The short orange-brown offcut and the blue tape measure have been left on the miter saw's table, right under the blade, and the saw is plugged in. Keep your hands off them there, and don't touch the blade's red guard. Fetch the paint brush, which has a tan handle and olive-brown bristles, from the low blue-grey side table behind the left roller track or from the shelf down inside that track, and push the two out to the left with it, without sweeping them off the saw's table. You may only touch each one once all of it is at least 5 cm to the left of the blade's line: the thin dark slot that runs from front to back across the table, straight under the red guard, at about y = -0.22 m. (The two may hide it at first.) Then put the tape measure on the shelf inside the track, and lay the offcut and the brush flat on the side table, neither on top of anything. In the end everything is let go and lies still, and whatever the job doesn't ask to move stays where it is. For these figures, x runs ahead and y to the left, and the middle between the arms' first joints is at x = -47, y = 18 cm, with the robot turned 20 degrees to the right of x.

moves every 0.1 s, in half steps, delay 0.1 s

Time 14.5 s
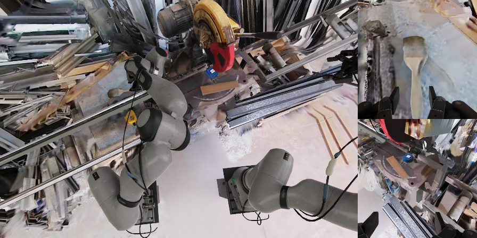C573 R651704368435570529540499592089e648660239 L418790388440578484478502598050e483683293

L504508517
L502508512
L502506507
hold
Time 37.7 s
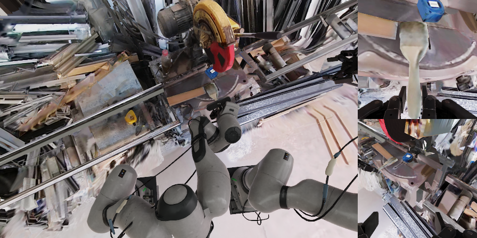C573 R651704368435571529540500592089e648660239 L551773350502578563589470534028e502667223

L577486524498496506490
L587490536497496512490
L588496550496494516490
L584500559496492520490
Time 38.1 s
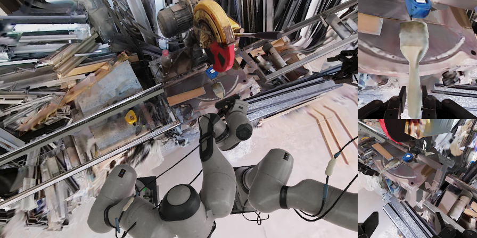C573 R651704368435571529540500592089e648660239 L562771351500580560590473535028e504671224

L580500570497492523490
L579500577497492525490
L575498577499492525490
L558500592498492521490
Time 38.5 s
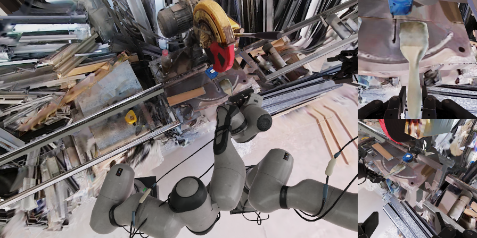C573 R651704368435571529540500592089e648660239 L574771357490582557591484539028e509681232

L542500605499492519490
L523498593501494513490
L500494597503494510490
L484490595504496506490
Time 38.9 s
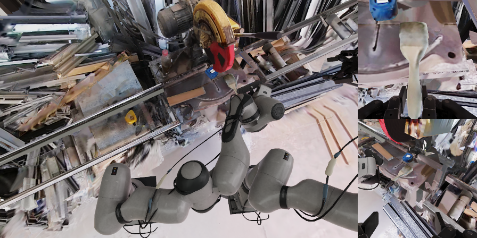C573 R651704368435571529540500592089e648660239 L579774368482582554591493541028e512692245

L471486596505496504490
L463484599
L471482574
L480482550
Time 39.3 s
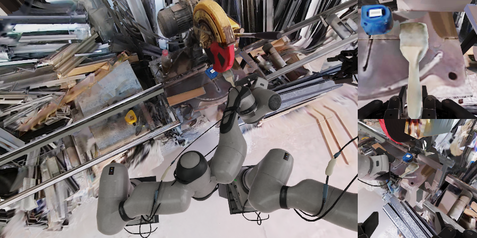C573 R651704368435571529540500592089e648660239 L576775379480581555591494542028e512697254

L471482519
L455480495
L435480481
L415480471
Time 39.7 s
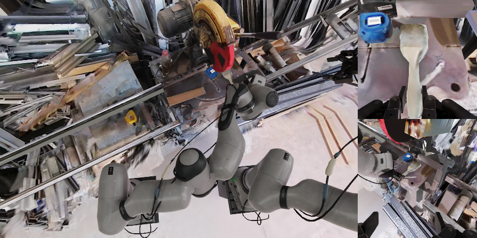C573 R651704368435571529540499592089e648660239 L574775382480580556591494541028e511697255

L404480460
L400478454495498496490
L397478451493498495490
L398478449493498495490
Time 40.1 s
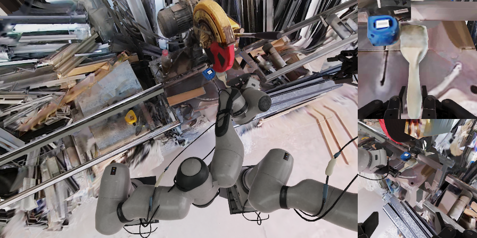C573 R651704368435571529540499592089e648660239 L564775379479579558591494541028e512692247

L398478447493498495490
L401478446493498495490
L402482444493498495490
L402484442493498495490
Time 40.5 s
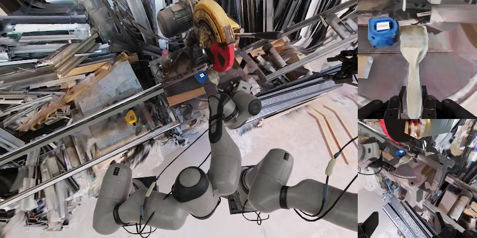C573 R651704368435571529540499592089e648660239 L553774374479579558591494541028e511686238

L408488444493500495490
L417490448494500498490
L428492454494500498490
L446492463495500496490
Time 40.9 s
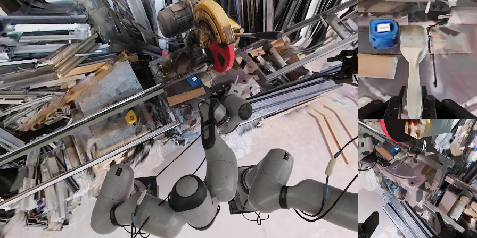C573 R651704368435571529540499592089e648660239 L543773369479579558591494542028e509680232

L454494469493500495490
L458494470493500495490
L459494473493500495490
L462496472495502496490
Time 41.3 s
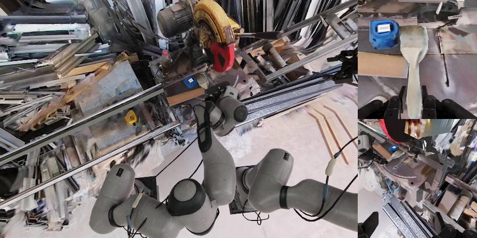C573 R651704368435571529540499592089e648660239 L538772367479579557590494542028e508677229

L463496473494502498490
L466498472494502498490
L465498473494500498490
L471498476495500496490
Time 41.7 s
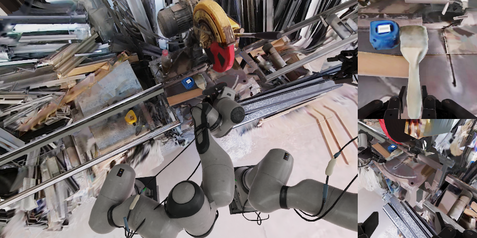C573 R651704368435571529540499592089e648660239 L535772365479579557591494542028e507676227

L476498480495500496490
L480498481493500495490
L483498483493502497490
L483498483494502498490
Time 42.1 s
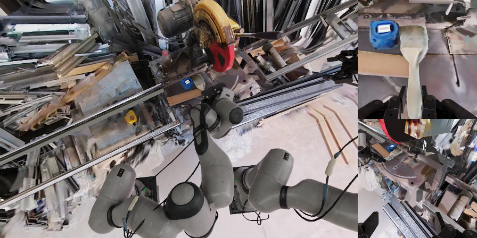C573 R651704368435571529540499592089e648660239 L534772364479579557590494542028e507675227

L485498483494502498490
L486498486
L492498488
L497498492
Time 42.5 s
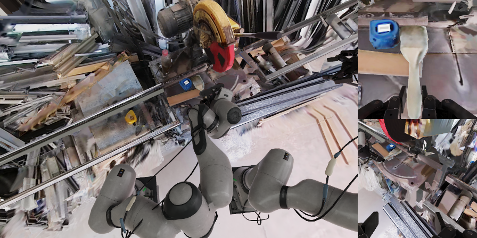C573 R651704368435571529540499592089e648660239 L532772363480580556591494542028e506673227

hold
hold
hold
L500502504
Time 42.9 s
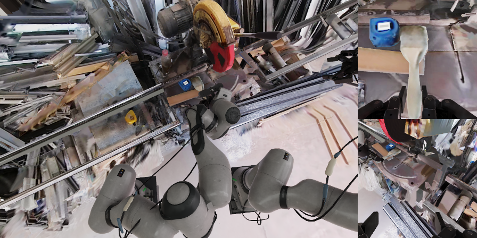C573 R651704368435571529540499592089e648660239 L532771362481581555591494542028e504671227

L500502504
L500502504
L500502504
L500502504
L500502504
L500502504
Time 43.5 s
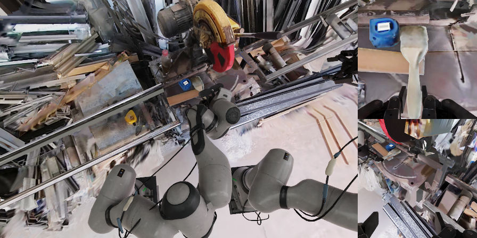C573 R651704368435571529540499592089e648660239 L532771362480581555591494541028e504671227

L500502504
L500502504
L500502504
L500502504
L500500504
hold
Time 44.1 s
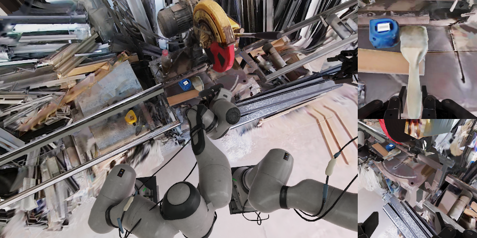C573 R651704368435571529540499592089e648660239 L531772362480581556591494541028e505671226

hold
hold
hold
L521464480
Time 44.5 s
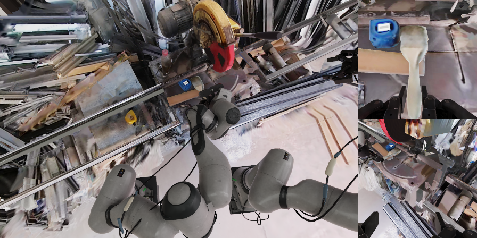C573 R651704368435571529540499592089e648660239 L531772362480581556591494541028e505671226

L538430457
L512404436500492500490
L478390420498484499490
L434418427498476499490
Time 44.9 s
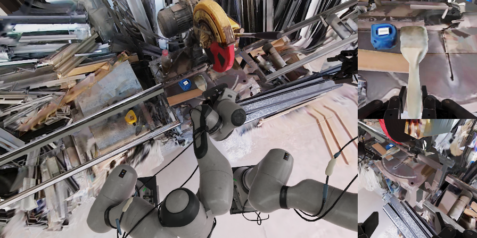C573 R651704368435571529540499592089e648660239 L536763359480579557590493542028e503670221

L400452437497470501490
L381482447496468500490
L401498461495476502490
L403498464497476503490
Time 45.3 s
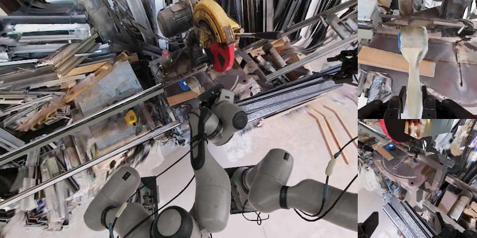C573 R651704368435571529540499592089e648660239 L526753352473579555584492554028e499667212

L401496463497474501490
L391492459499470502490
L411494465499478504490
L407494468499476504490
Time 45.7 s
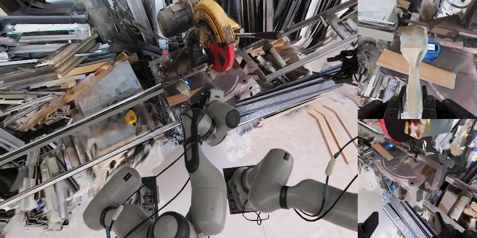C573 R651704368435571529540499592089e648660239 L514753350467579551577491564028e498667209

L403496473499474504490
L389496476499470504490
L407498478499476504490
L408498483497476503490
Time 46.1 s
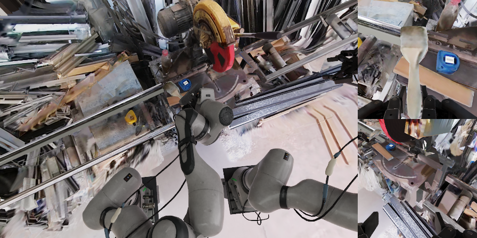C573 R651704368435571529540499592089e648660239 L502751349460579547568491572028e497667207

L404500486497474503490
L394500490497470503490
L410502493497476503490
L409504501495476502490
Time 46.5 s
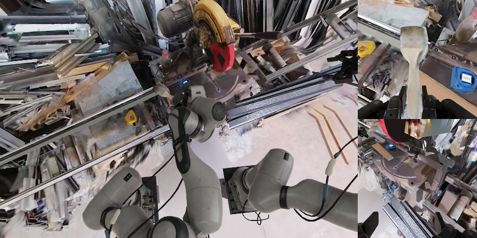C573 R651704368435571529540499592089e648660239 L490750349455578543559491580028e498668208

L406506504495474502490
L398508509493470502490
L415508503493476502490
L417508508493476502490
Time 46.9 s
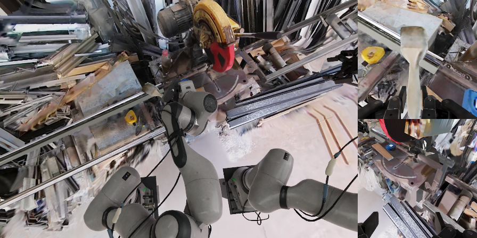C573 R651704368435571529540499592089e648660239 L478750352450578537549491587028e500668213

L418508511494474500490
L412508517494472500490
L430508513494478500490
L431510516491478501490
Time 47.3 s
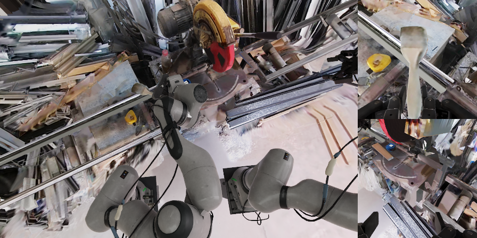C573 R651704368435571529540499592089e648660239 L466750356446578530538491592028e502668220

L431514518491476501490
L421516520491472501490
L436514515491478501490
L433514517492478499490
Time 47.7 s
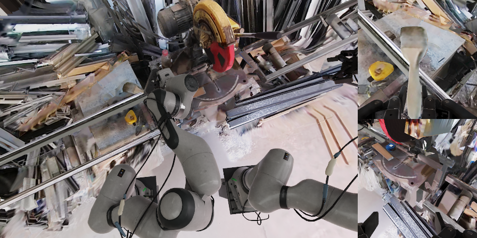C573 R651704368435571529540499592089e648660239 L455751361443579523528492596028e503669230

L432514518492476499490
L423514521492472499490
L440514517492478499490
L436512520492478499490
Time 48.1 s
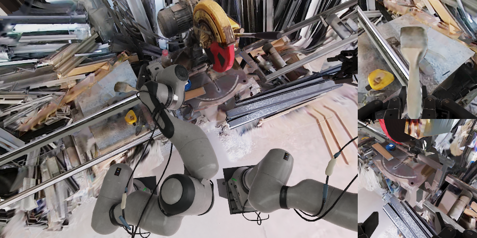C573 R651704368435571529540499592089e648660239 L444751365441579515516493598028e504670240

L434512521492476499490
L427512523492472499490
L441512518492478499490
L438512521492478499490
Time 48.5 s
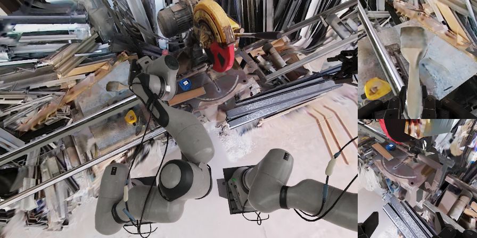C573 R651704368435571529540499592089e648660239 L433752370440580508505494600028e503671251

L435512522492476499490
L428512525492474499490
L444510521492478499490
L441512524493478497490
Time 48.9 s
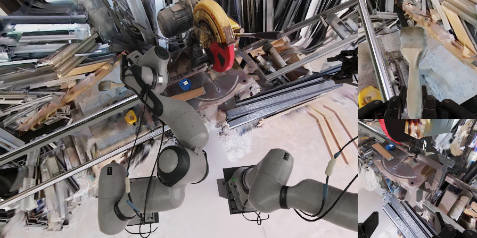C573 R651704368435571529540499592089e648660239 L422752374439579500494496600028e500673263

L438514525493476497490
L431514528493474497490
L445514524493480497490
L445524525493480497490
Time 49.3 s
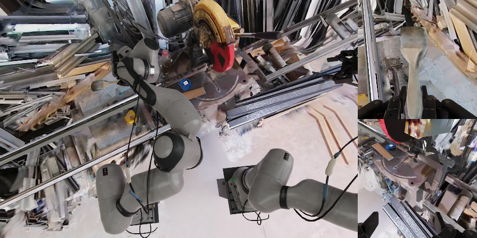C573 R651704368435571529540499592089e648660239 L411753378440579492482497598028e496676274

L445534525495478496490
L440542528495476496490
L455536521495482496490
L462550519496486494490
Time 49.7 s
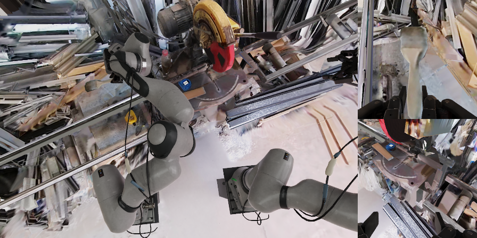C573 R651704368435571529540499592089e648660239 L400757382440579484472498596028e490680285

L471562519496488494490
L471576519498488493490
L481562514498490493490
L485568511498492495490
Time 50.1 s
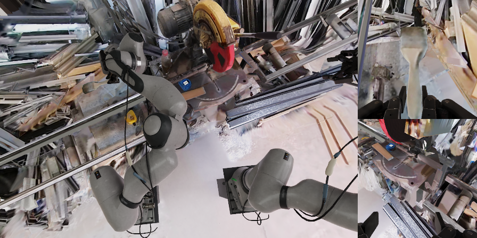C573 R651704368435571529540499592089e648660239 L393766384441578480467500594028e485686292

L492574510500496494490
L494586510500498494490
L498568510
L494568510
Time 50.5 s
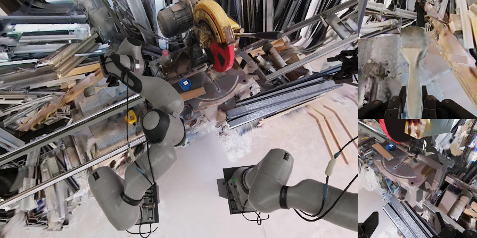C573 R651704368435571529540499592089e648660239 L390777384442578477464501593028e483692297

L495564513
L497562514504500495490
L497558512504500495490
L499548513504500495490
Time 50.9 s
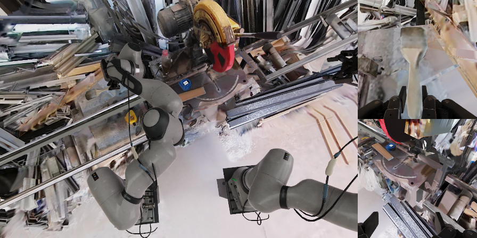C573 R651704368435571529540499592089e648660239 L388787384442578477464501593028e481698299

L504530512502500494490
L506524513503500493490
L509520514505500493490
L510520513505500493490
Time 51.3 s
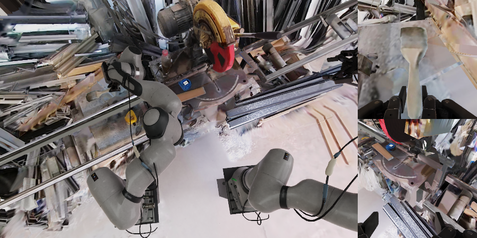C573 R651704368435571529540499592089e648660239 L387793384442578476464502593028e481701300

L510520513505500493490
L511520511505500493490
L508520512505500493490
L508518512503500493490
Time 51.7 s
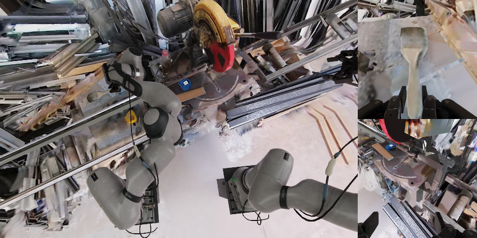C573 R651704368435571529540499592089e648660239 L387796384442578476464501593028e480703301

L508512512503500493490
L510508513505500493490
L510502513505500493490
L513502511505500493490
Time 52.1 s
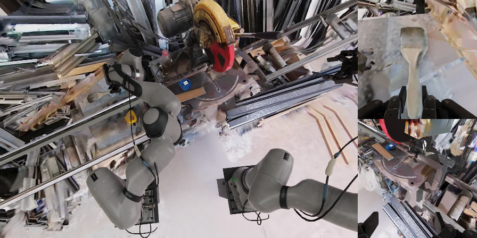C573 R651704368435571529540499592089e648660239 L386798384442578476464502593028e480704301

L513500511505500493490
L513500511505500493490
L512500509502500494490
L507498505
L503496503
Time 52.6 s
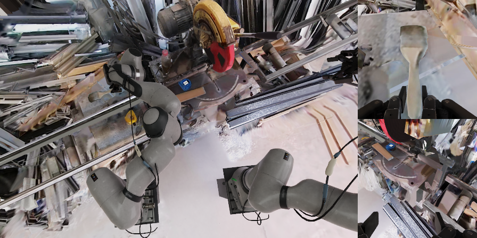C573 R651704368435571529540499592089e648660239 L388798385443579478463500593028e480704301

hold
L499496497
L500496496
L500498496
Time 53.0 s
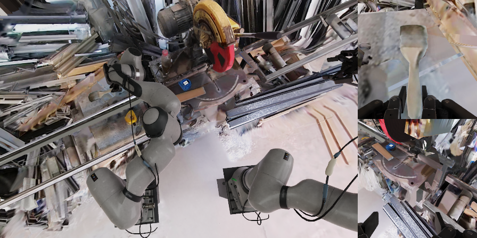C573 R651704368435571529540499592089e648660239 L388798386444580478464500593028e480704301

L500498496
L501498496
hold
hold
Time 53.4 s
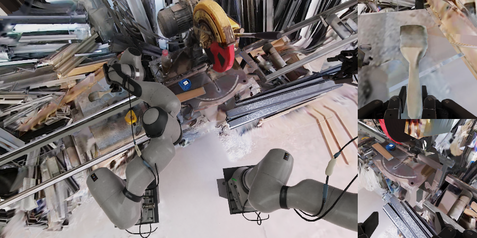C573 R651704368435571529540499592089e648660239 L388798386444580478464501593028e479704301

hold
hold
L500498500500500500525
L500498500500500500525
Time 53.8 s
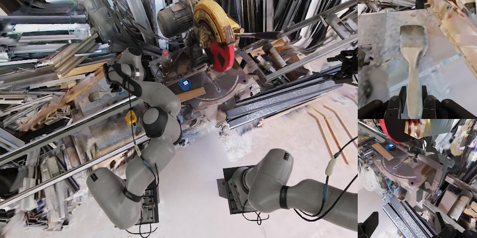C573 R651704368435571529540499592089e648660239 L388798386444580477464501593028e479704301

L500498500500500500525
L501500498500500500518
L501502498500500500509
hold
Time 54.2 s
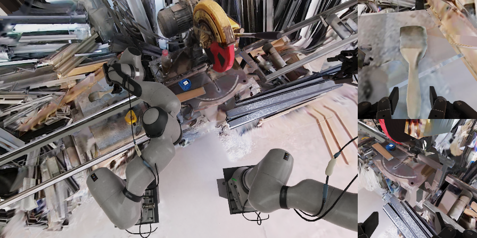C573 R651704368435571529540499592089e648660239 L388797386444580477464501593053e479704301

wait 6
L503454499
L507406498
L514362497
L526336495
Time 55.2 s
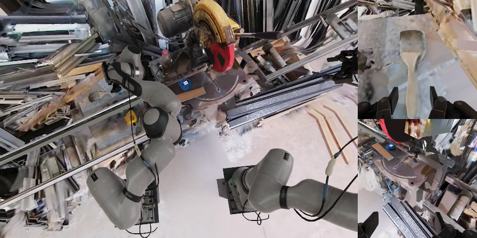C573 R651704368435571529540499592089e648660239 L388792387443579478464501593053e480702300

L539332488499504497500
L548338482500508496500
L574364476500520494504
L595388471498532493500
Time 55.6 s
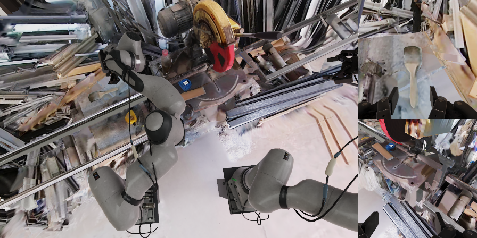C573 R651704368435571529540499592089e648660239 L393768389443580480467500594053e484693295

L606428467498540493507
L604458466498542493500
L582478468500538494500
L572490470500538494500
